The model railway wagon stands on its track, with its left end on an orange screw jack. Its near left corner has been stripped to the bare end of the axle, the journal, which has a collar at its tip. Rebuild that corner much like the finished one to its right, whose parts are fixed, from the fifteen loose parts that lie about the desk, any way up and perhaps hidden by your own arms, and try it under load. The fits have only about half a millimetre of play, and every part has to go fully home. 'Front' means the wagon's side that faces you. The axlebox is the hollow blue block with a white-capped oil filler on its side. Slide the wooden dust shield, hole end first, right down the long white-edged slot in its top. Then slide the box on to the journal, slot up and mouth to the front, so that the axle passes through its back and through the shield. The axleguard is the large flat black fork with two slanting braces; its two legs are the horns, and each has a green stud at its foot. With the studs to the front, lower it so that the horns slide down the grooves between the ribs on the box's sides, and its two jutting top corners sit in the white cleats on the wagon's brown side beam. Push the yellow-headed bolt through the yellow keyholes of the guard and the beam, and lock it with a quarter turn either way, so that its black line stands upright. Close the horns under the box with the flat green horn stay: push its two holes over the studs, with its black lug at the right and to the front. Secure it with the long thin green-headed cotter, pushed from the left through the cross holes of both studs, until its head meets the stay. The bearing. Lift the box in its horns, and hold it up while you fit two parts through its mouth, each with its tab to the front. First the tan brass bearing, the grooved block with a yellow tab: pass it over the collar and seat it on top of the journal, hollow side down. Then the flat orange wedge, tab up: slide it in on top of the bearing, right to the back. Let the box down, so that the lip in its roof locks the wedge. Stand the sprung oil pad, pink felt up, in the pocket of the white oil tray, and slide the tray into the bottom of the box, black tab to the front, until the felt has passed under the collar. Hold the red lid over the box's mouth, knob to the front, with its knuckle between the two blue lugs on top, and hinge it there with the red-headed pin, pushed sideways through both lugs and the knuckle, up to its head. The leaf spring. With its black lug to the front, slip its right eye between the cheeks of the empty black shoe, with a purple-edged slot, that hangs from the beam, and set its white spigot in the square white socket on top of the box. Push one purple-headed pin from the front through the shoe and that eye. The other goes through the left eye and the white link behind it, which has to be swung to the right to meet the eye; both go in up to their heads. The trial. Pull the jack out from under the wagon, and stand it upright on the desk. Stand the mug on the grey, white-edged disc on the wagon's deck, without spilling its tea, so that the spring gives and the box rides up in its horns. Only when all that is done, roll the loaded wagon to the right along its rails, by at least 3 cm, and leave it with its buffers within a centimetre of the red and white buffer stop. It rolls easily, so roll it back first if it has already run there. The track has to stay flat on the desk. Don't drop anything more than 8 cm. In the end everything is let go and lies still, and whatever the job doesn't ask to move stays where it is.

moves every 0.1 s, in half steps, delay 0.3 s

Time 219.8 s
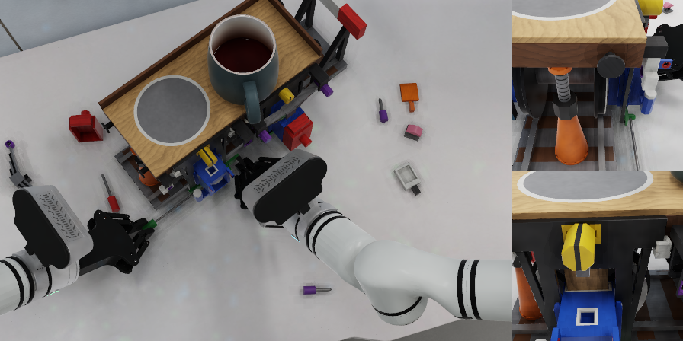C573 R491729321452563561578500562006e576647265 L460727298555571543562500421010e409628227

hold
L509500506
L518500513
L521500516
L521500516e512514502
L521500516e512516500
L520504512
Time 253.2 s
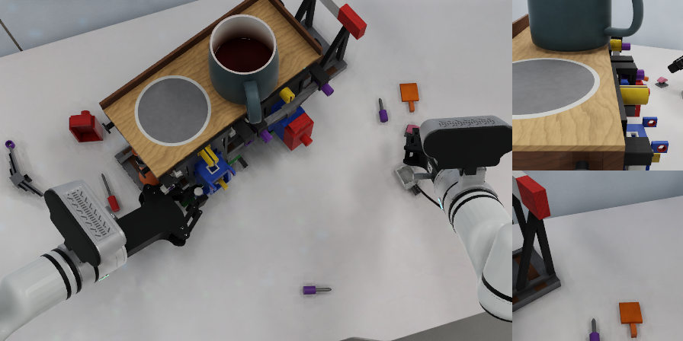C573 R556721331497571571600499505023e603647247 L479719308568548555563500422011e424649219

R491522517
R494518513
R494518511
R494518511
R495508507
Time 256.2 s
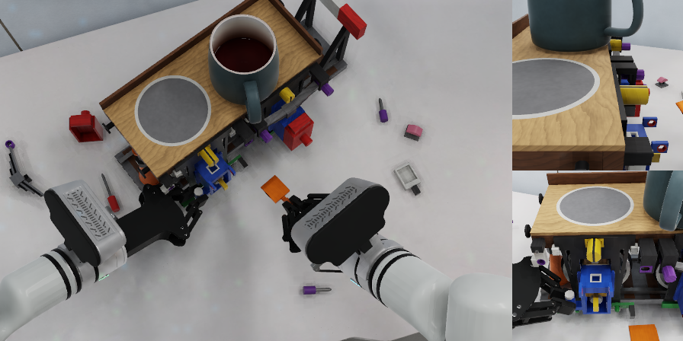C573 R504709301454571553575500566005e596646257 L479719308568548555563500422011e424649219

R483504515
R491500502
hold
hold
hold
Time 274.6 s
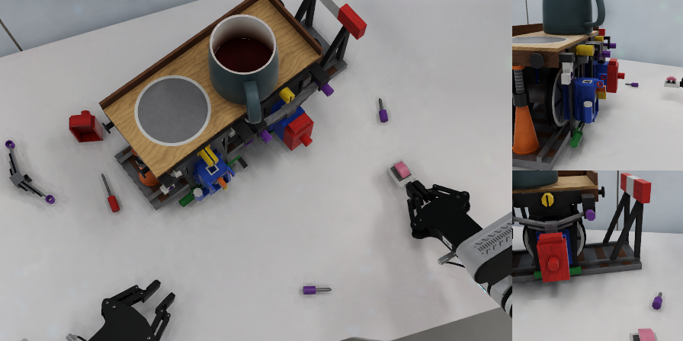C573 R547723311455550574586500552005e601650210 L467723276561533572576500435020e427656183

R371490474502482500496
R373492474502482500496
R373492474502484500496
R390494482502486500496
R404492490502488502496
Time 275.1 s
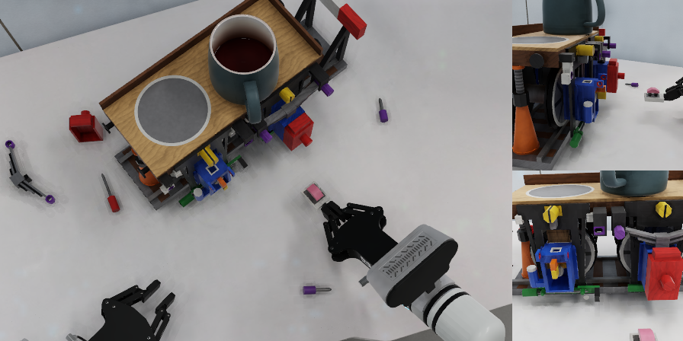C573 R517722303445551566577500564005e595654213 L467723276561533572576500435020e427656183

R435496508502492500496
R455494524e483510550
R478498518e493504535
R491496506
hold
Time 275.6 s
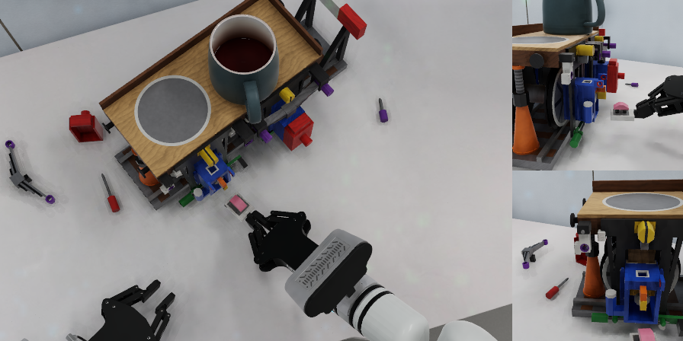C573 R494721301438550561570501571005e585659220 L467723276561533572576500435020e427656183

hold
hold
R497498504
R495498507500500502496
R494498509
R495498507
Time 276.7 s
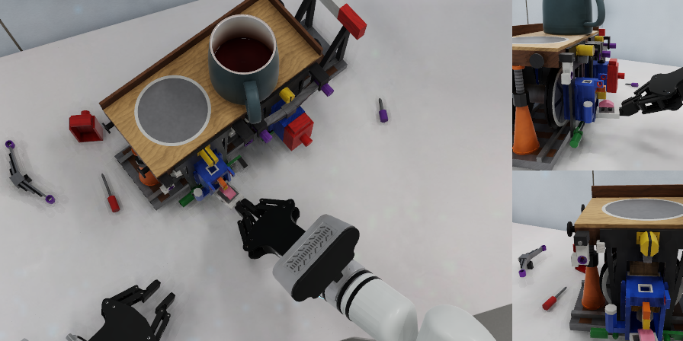C573 R491721305437549561570500572005e584660226 L467723276561533572576500435020e427656183

R493500505
R495500503
hold
hold
hold
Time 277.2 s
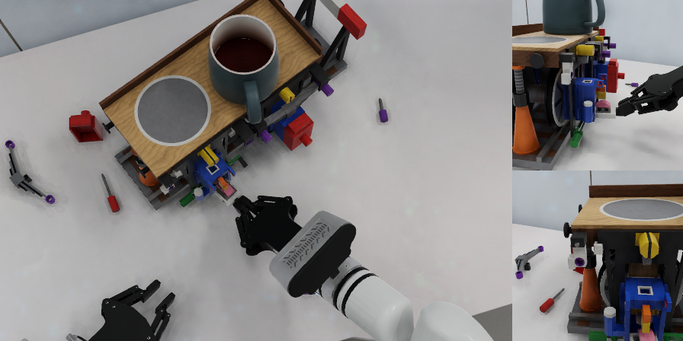C573 R490721306438549561570500571005e583660226 L467723276561533572576500435020e427656183

R498500502500506500496
R493500503500510500496
R493500503500510500496
R493500503500510500496
R493500503500510500496
R491500502500510502496
R491500506500506502496
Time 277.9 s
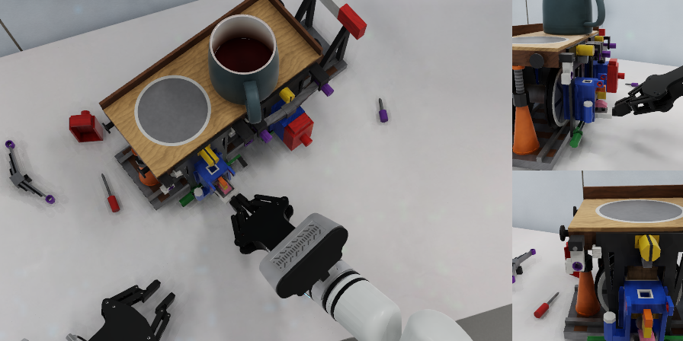C573 R489721306442549565574500567005e578661223 L467723276561533572576500435020e427656183

R490500510
R490500512
R490500512e504500535
R489500514e505500540
R489500514
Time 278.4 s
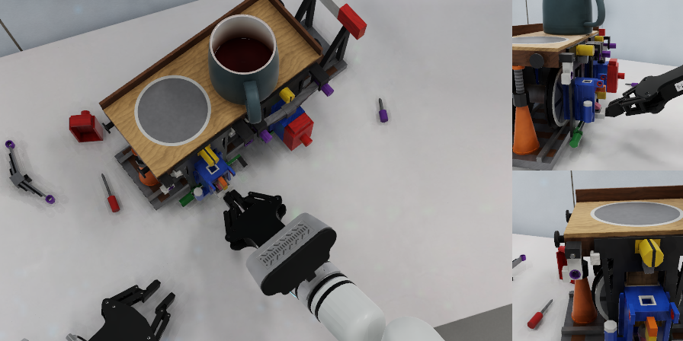C573 R487721308445549568578500563005e574662222 L467723276561533572576500435020e427656183

R495500507
hold
hold
hold
R500500502500502500514 L484498521498488502534
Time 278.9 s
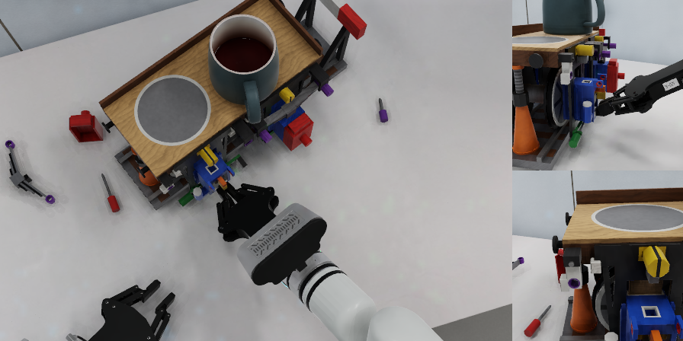C573 R485721311445549568577500563005e574662228 L467723276561533572576500435020e427656183

R500500502500502500506 L470498541495476503534
Re510498522 L445496567491460504522
Re515496529 L429494587487448504505
R509492496 L423492598487442506500
R514486480 L423494600486440508500
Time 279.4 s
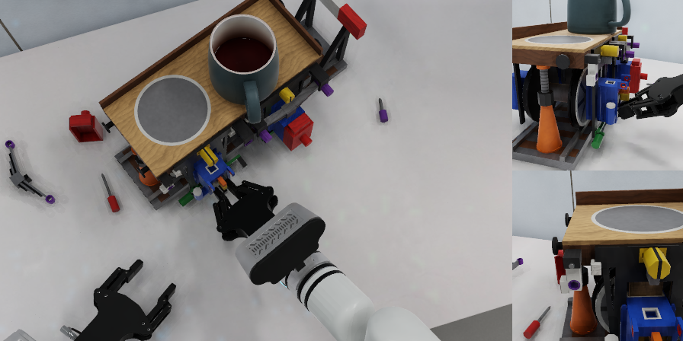C573 R484721310445549568578501562012e574662228 L462722283551536578584499446051e428656181

R535478474 L430492591489448506500
R555476476e570484509 L442488581491456504500
R567486492e572478519 L458490559493468503500
R567492510 L475490546496478501500
R555494512 L488498522496488501500e492498531
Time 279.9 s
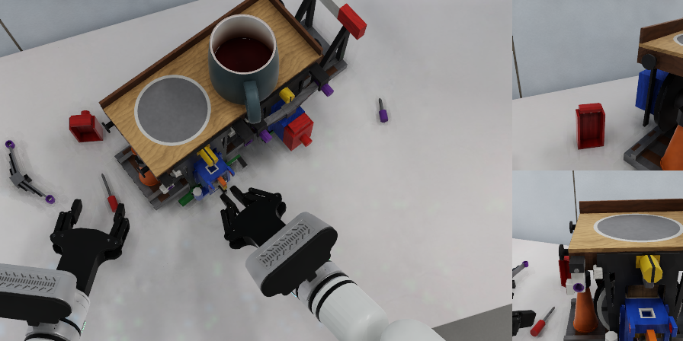C573 R488716307445548568577500563011e580660229 L442721306507547588600499493053e432658184

R537496507 L501500508e489496514
R518500501
R507502497 L496498501
R499500496
R499502496
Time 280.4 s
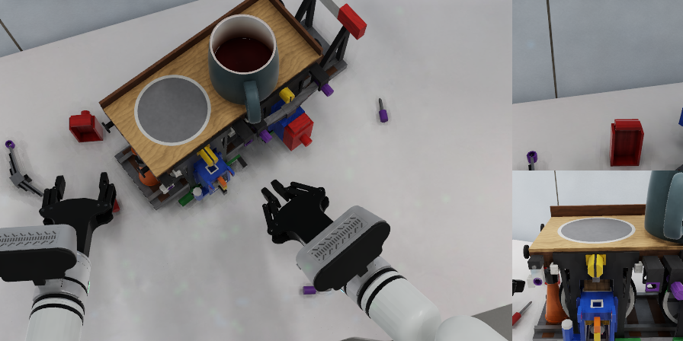C573 R501714309446548568578499563010e593656231 L438719313494550586600500507053e431658193

R499502496
R499502496
hold
hold
hold
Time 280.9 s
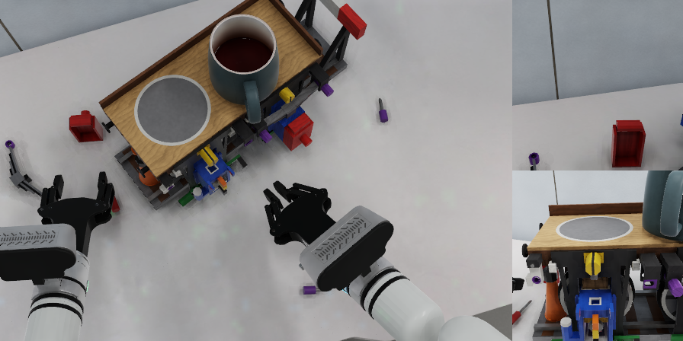C573 R501714308445549568578500563010e593656231 L437719314494550586600501507053e431658193

hold
hold
L499500518
L497500536
L497498558
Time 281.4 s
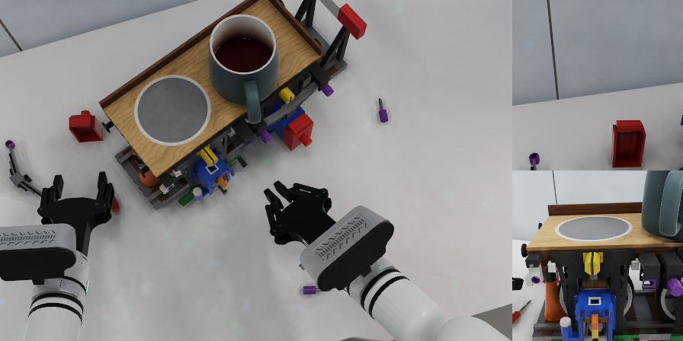C573 R501714308445549568578500563010e594656231 L437719314494550586600501507053e431658194

L503498574502498498500
L506504566
L517514550
L515518531
L515516519
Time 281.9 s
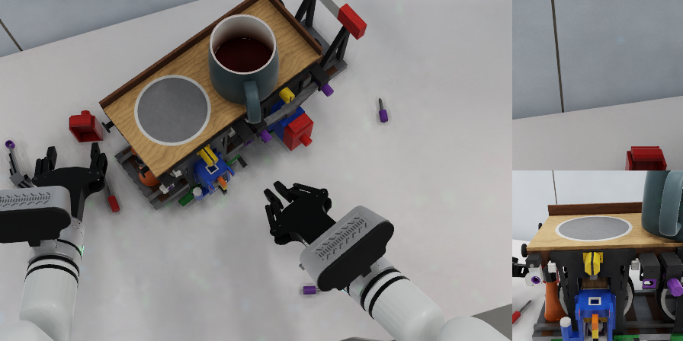C573 R501714308445549568578500562010e594656231 L434720326492550586600501509053e432657205

L514518513e525500519
L512518512
L510514514499504504500
L516516511
L521512506
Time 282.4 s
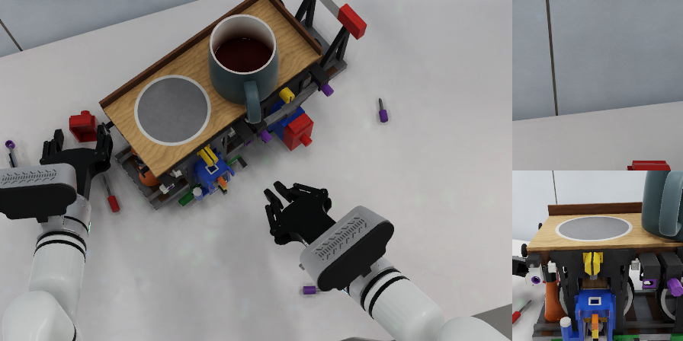C573 R501714308445549568578500562010e594656231 L434723332492549586600500510053e440658213

L524508500
L512504500
L504504499
L504502499
L504504499
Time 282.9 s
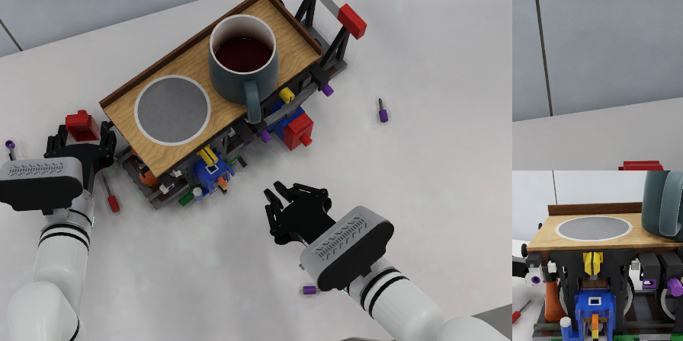C573 R501714308445549568578500562010e594656231 L436725334492550586600501508053e446658216

L502504498
hold
hold
hold
hold
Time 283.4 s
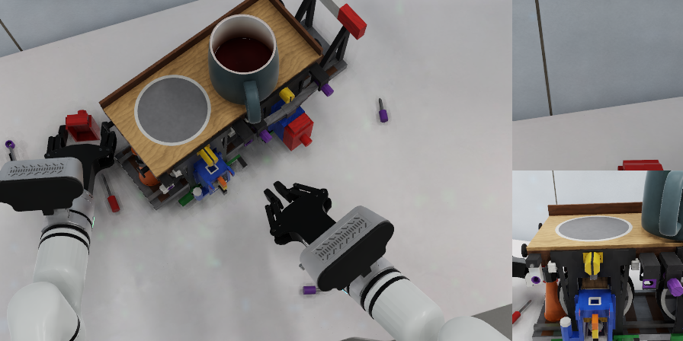C573 R501714308445549568578500562010e594656231 L436726334492550586600501508053e446658216

hold
R515496505500500500512 L500500500500500500472
R531494510500500500512 L500500500500500500472
R544492514500500500508 L500500500500500500482
R552492514 L500500500500500500490
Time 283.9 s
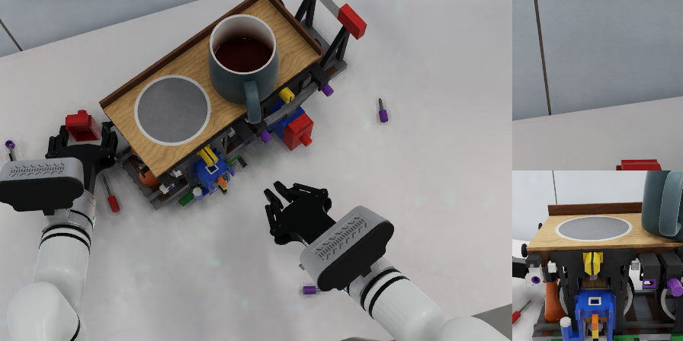C573 R502714308445549568578500563012e594656232 L436726334493550586600501508048e446658216

R545494510 L500500500500500500490
R535498507 L500500500500500500490
R513488486507488493500 L500480500
R500482469517480487500 L500458500
R486468444529464477500 L461440468503510507490e366466463
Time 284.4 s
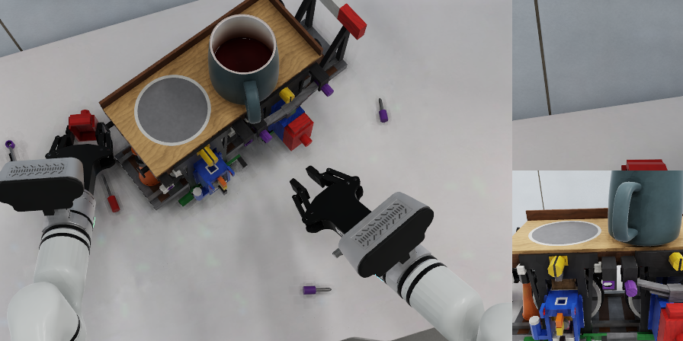C573 R512711312445548568578500563022e602651232 L436726334493550586600501508036e444657215

R485458428538454470500 L440434440504522513490
R484452422545448468500e544464484 L441442410506540521490
R487454418545446466500 L448444395511554527490
R487460426538454470500 L471454381513566531490
R490466443533462476500 L498458378513572531490
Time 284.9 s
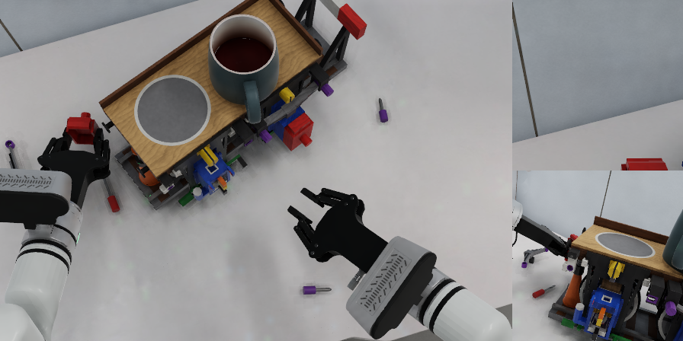C573 R509703299434543562554470579022e609646230 L438713327505548588600505491036e422651207

R495474460526472482500 L539464387517578530490
R497480473519480487500 L561468399519582530490
R499490486510490492500 L591474423518578524490
R500496498 L604476446520574522490
L618484467519566518490
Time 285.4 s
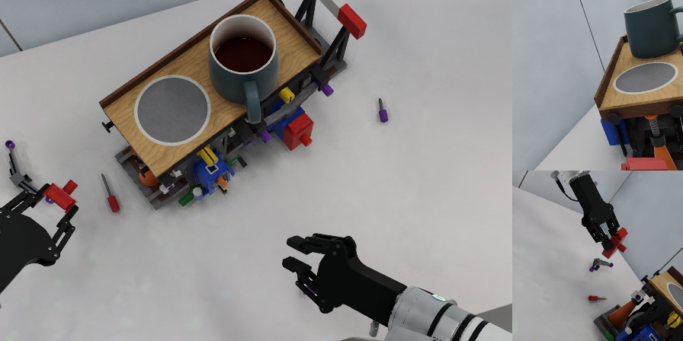C573 R506694283424542549515438577022e617637234 L439701299548542577570535438035e409643189

Re500504488 L622492480518558513490
Re501504486 L625496493517552509490
R499502496 L626498499515548509490
L611498502513540506490
L595500503509534504490e546512572
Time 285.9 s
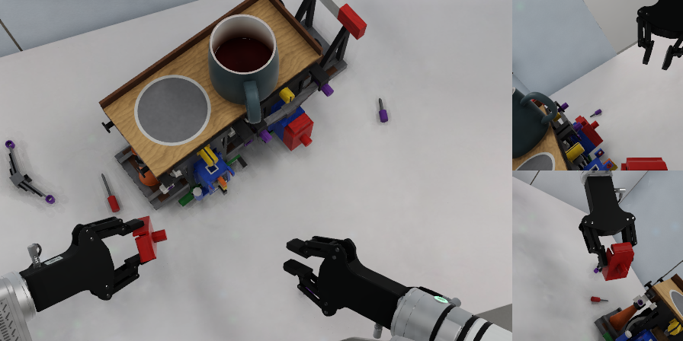C573 R506693282423543548511435575022e618635235 L467697287579542545517556419036e407641202

L569502503506524503490e541510554
L557500498506520501490
L529502499504510501490
L510502500
hold
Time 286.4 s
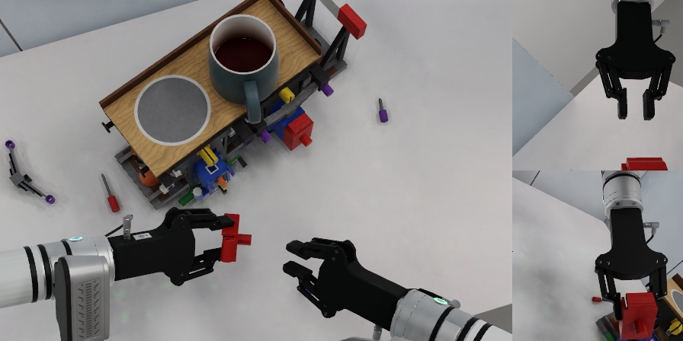C573 R506693282423543548511435575022e618636234 L490697288587542524491563423036e416642219

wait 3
R486506512
R469512523
R469514525
R472512519
R479512514
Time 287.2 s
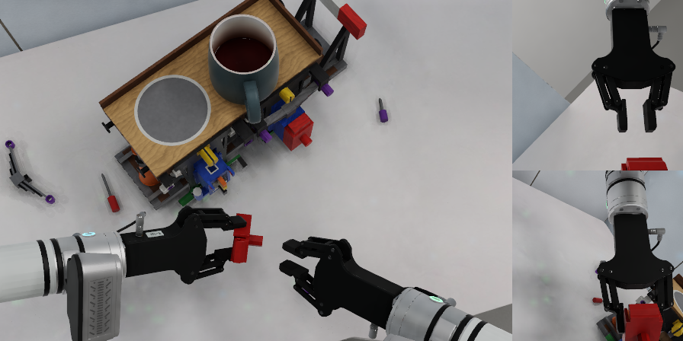C573 R504694283423543548511436576022e617637236 L492697288588542522489564424036e417643221

R482510511
R484510511
R484510511
R491506506
hold
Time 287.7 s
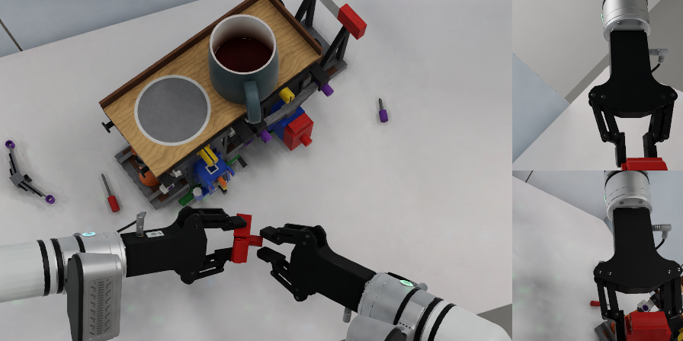C573 R498697287423543548511436576022e612641242 L492697288588542522488564424036e417643221

hold
hold
hold
R502502502500500498484
R502500502500498500484
R502498500500498500491
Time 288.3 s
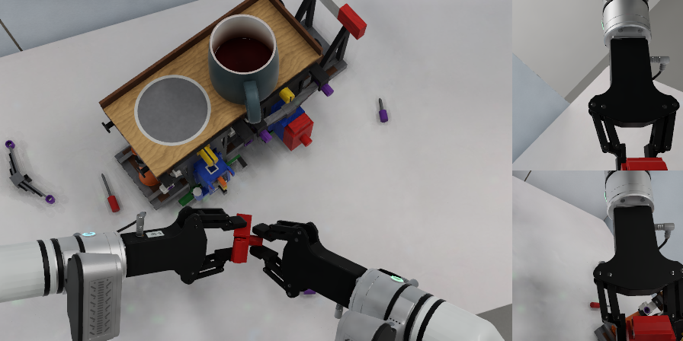C573 R496697288423543548511436576022e610642244 L493697288588542522488564424036e417643221

R500498500500500500495
R500498500500500500495
R500500500500500500495
hold
hold
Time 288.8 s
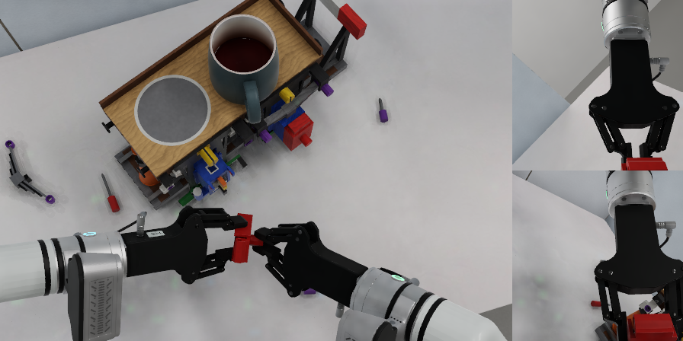C573 R496698288423543547511436576012e610642244 L493697288588542522489564424036e418643221

hold
hold
L500500500500500500514
L500500500500500500511
L500500500500500500508
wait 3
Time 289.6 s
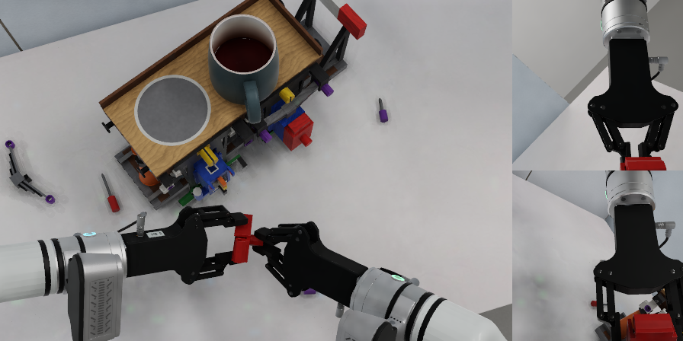C573 R496698288423543547511436576011e610642244 L493697288588542522488564424045e418643221

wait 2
L484492497
L469484492
L447480490498490500500
L435480490494480497500
L437506499487452492500
L450530507483428485500
R499512506489510504490 L457542504479420480500
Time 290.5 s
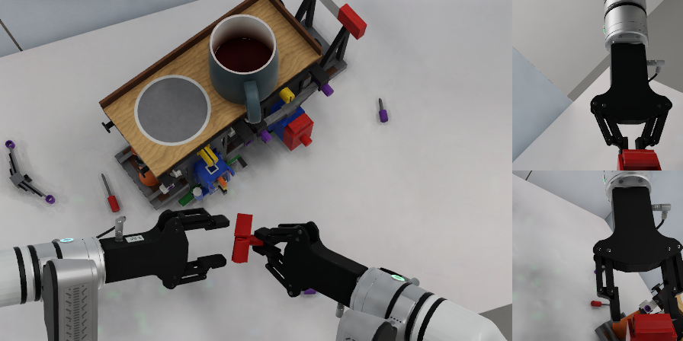C573 R496698288423543547511436576011e610642244 L486694286587542525492563423046e414642215

R497522514478522508490 L460542505476420475500
R496542524461538515490e467540471 L462538505473420471500e572536385
R495556528449548521490e453548467 L462536505471420468500e575526404
R493564525443554524490 L464534506473422469500
R491564527440556526490 L466530510475428471500
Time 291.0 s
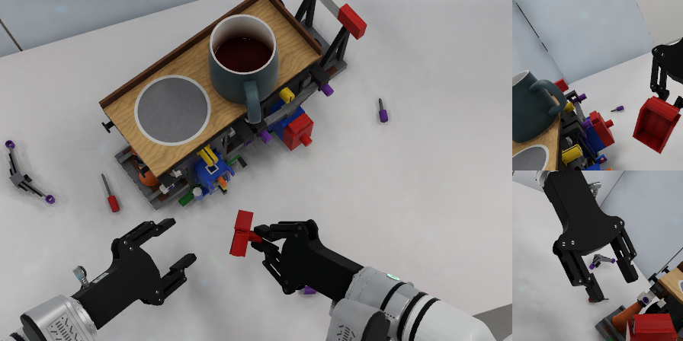C573 R496701291427545551522445581011e607645243 L473701288563538568552544427046e416649185

R491538515465534516490 L472514509484454485500
R487526516476522510490 L457512512485452491500e455486555
R485532526469528513490 L451526511473432481500e507518550
R480524529478520508490 L457532510471424480500
R473508524491506502490 L472532507473424481500
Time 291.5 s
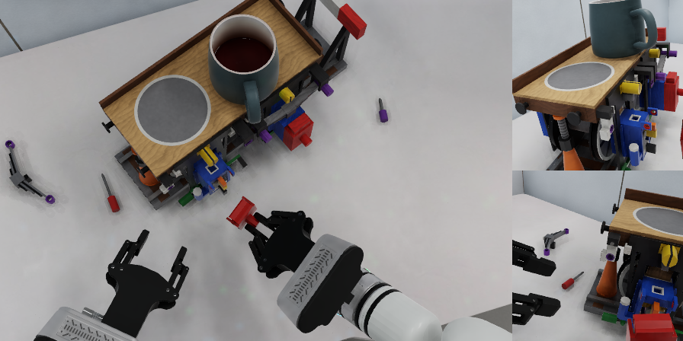C573 R495714297440556556561487578011e596654239 L466710289526545585593513465046e422651177

R485500516 L487526506476436485500
R495500503 L491522506481446490500
L497516506487462494500
L503508507491474494500e535508555
L503502505496486497500e505500542
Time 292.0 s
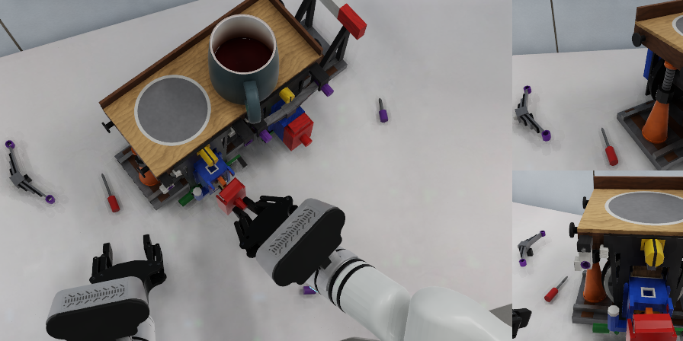C573 R491717303443561556570499572011e589655244 L455718290483563576598501521046e435659187

L505498505
hold
hold
L502496502
L502496502
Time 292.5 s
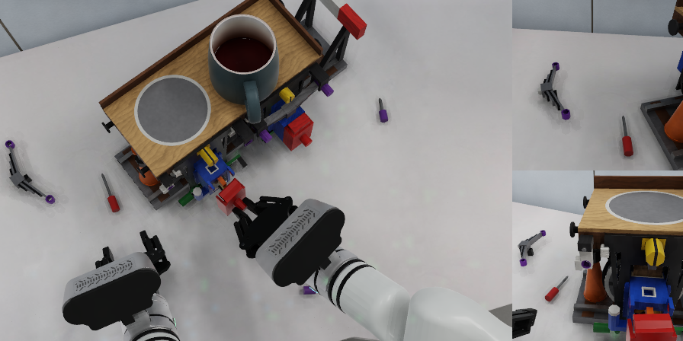C573 R491717303443561556570499572011e589655244 L453720291470569566591501541046e444662196

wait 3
L490504523500500500483
L479510545500500500483
L477518561500502500489
L477522569e474482573
L484524552e473480566
L484522534
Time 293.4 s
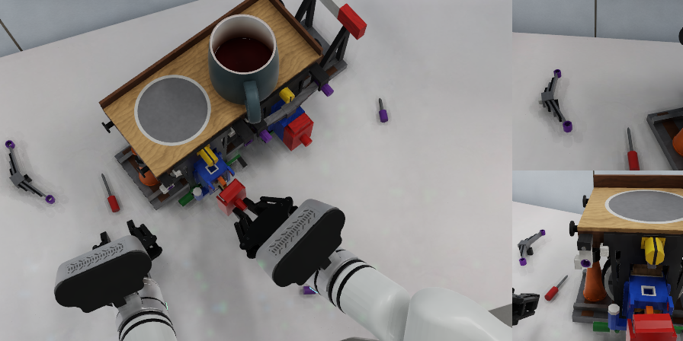C573 R491718303444561556570499572012e589655244 L450722297469568566591501542030e443661200

L491524517
L494522513
L498518512e488486530
L498516512e486484534
L488508508
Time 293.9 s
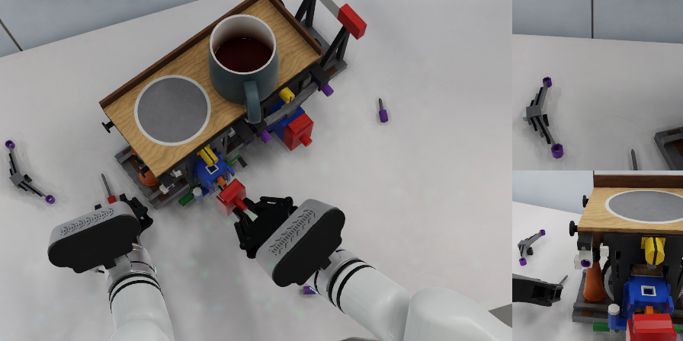C573 R491718303444561556570499572012e589655244 L446728307470568566591501541030e440658211

L491504502
hold
L496502499
L496502497
L496502497
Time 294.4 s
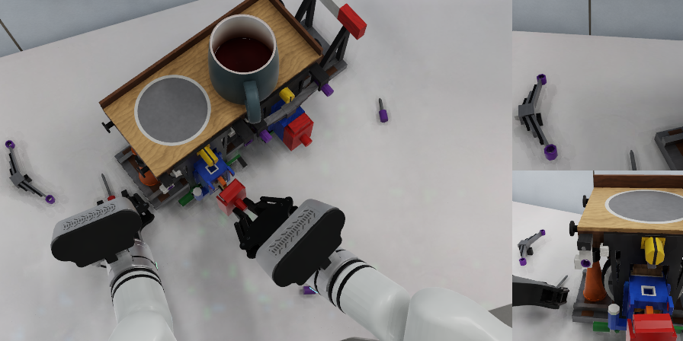C573 R491718303444561556570499572012e589655244 L446730309470568567591500541030e438657215

hold
hold
hold
hold
L500502500500498500471
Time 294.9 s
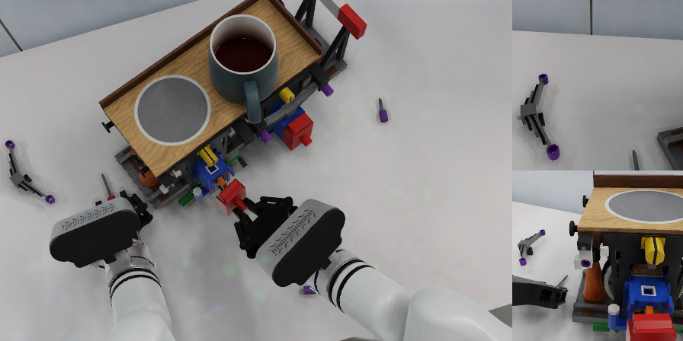C573 R491718303444561556570499572012e589655244 L446730308470568566591501541030e438657215

L500506500500498500471
L502504502500500500483
L502500502500500500491e494494511
L502480500500500500491e483490513
L498458500498500500491
L510442492501518508491
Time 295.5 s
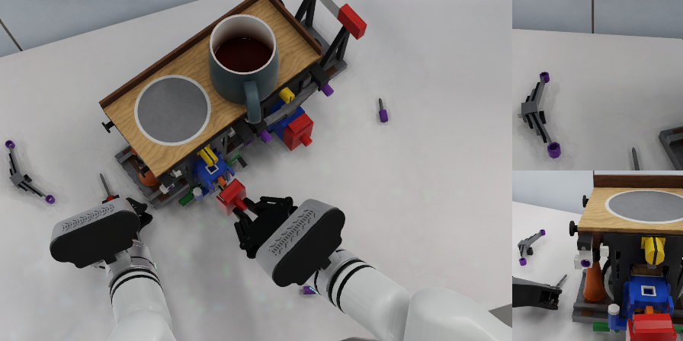C573 R491718303444561556570499572012e589655244 L446731308470568566591500541010e438656215

L522438478503534517491
L527452466505546525491
L527464466509554530491
L526472468510558532491
L523472474512558533491
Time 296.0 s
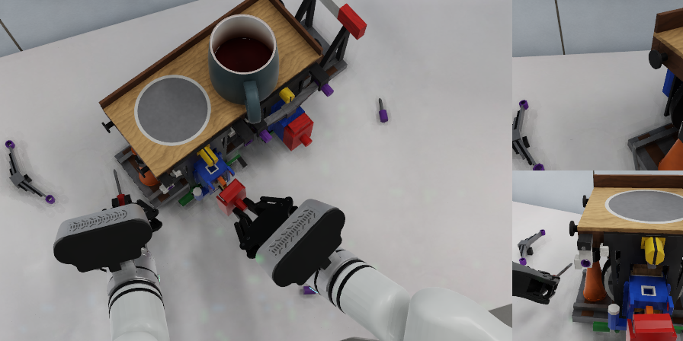C573 R491718303444561556570499572012e589655244 L452720305478566572597507523010e429653214

L522474482514556533491
L519476485516556535491e457478457
L518480489520558536491e463482448
L517490485518554532491
L512494492520554536491
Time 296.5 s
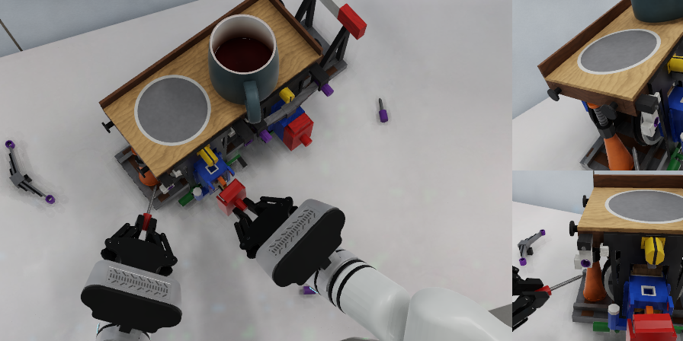C573 R491718303444561556570499572012e589655244 L461713298500556583592532478010e416647209

L510490500522554535491e479482472
L506494501519542530491e490496466
L503506492512530523491
L504502499506516511491
L495498505505506505491
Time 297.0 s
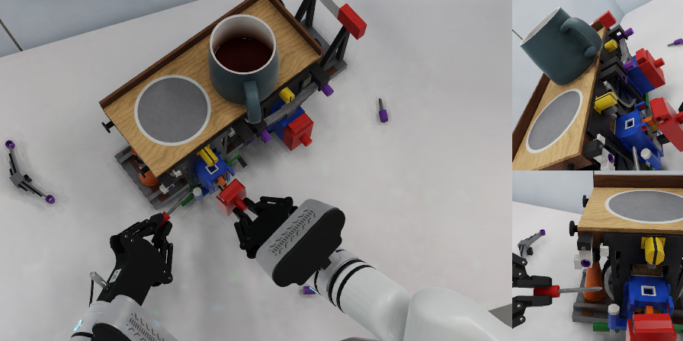C573 R491718303444561556570499572012e589655244 L467709296530544585554565447010e407641200

hold
hold
hold
hold
R497500506502500502490 L509500508500498502491
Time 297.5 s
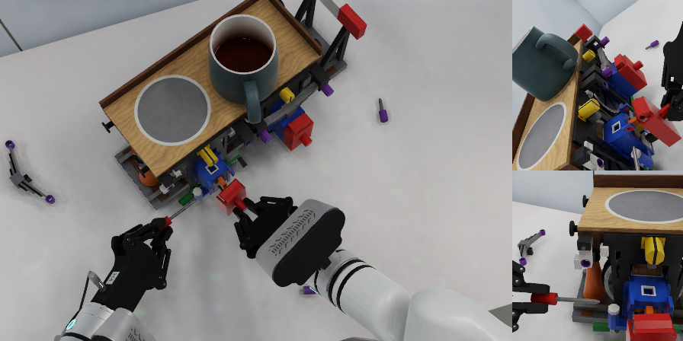C573 R491718303444561556570499572012e589656243 L468709295536542583544571445010e407641199

R492502509504502503490 L517500515
R492502509 L527496517496498497491
R491500504 L525496519
R497498506 L518494513e512512500
R497496506 L509496506e510512490
R497498506 L505504497
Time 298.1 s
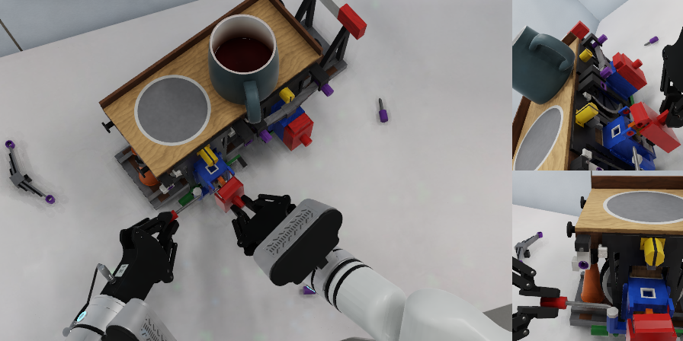C573 R490718304444560557571499571012e588656242 L470710297534544583542572444010e408642200

R497498506
R495500505500502500490
R495500507
R495498505500506500490e488502508
R495498503500510500490e486504501
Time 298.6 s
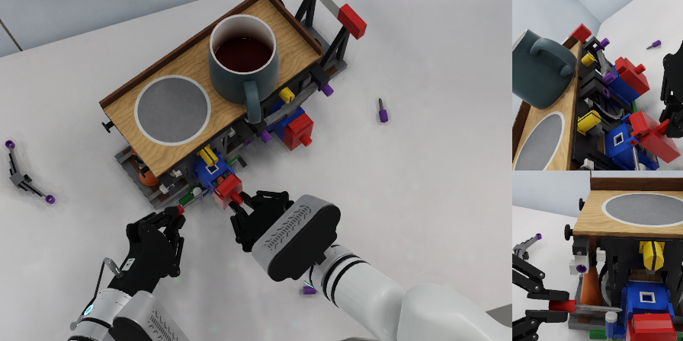C573 R490718305444560557571499571012e587656243 L472709299535544583543571444010e409643200

R495498503502510500490
R496498501502508500490 Le504506489
R496500499500510500490 Le504506489
R496500501500510500490 L501502496
R496498499e490500508
